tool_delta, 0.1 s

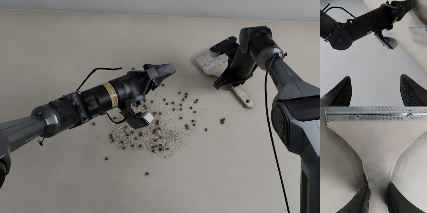R 216 820 481, -2 100 4, 84 0 55, 21. L 6 623 390, 81 24 53, -41 89 22, 55. Camera 835, 0 90 44, 100 0 0

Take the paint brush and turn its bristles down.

R494486465500505499479 L500500500500500500499
